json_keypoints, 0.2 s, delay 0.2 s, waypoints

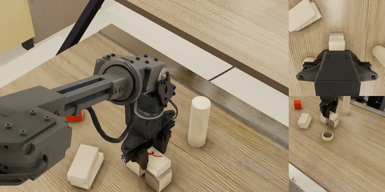R 340 87 49, 1 0 -100, 100 -3 0, 28. Camera 36 -192 576, 52 49 -70, 69 -73 0
{"arm": {"points": [339.6, 86.7, 168.9, 316.0, 87.8, 48.8, 364.5, 86.3, 49.0]}}

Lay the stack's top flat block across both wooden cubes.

{"arm": {"points": [338.1, 89.6, 165.7, 319.2, 89.9, 45.6, 357.8, 89.4, 45.7]}}
